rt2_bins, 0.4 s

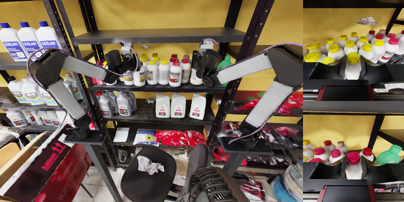R 373 -216 172, 97 -14 18, -14 -99 1, 48. L 377 158 157, 89 -43 12, -43 -90 -2, 47. Camera -416 -8 443, 80 9 -59, 9 -100 -3

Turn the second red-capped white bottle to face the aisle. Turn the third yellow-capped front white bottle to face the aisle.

0 129 133 122 124 132 100 159 129 130 127 130 125 83 157
